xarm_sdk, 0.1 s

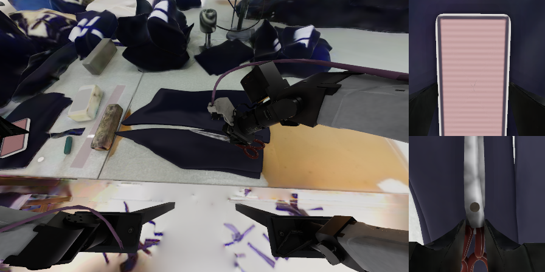R 279 -93 76, 10 50 -86, 96 -26 -4, 23. L 306 811 34, 60 32 -74, 48 -88 2, 84. Camera 104 1 451, 44 1 -90, 2 -100 -1
right.set_servo_cartesian([279.2, -93.4, 76.1, -177.0, -30.7, 73.4])
right.set_gripper_position(228)
left.set_servo_cartesian([306.1, 811.1, 34.5, 178.8, -42.6, 29.5])
left.set_gripper_position(819)

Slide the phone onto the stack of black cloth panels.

right.set_servo_cartesian([272.6, -54.2, 81.9, -178.5, -33.9, 83.3])
right.set_gripper_position(0)
left.set_servo_cartesian([309.7, 815.1, 37.4, 178.9, -43.5, 29.1])
left.set_gripper_position(682)
